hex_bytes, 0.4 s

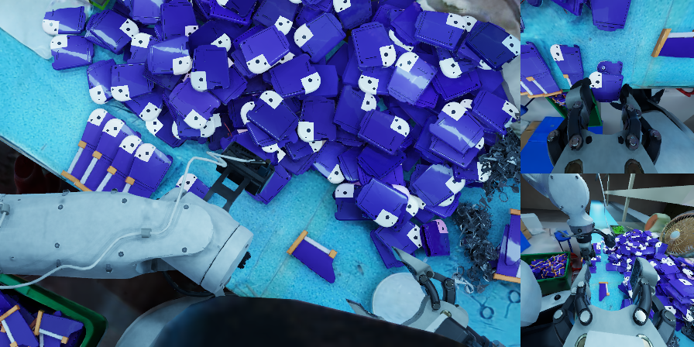R 132 829 21, -75 1 66, 65 -12 75, 74. L -57 987 76, 4 100 8, 84 1 -54, 48. Camera 1050, 0 99 17, 100 0 0

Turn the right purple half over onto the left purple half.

8008008008008008005EB80380E8677FF808803B26
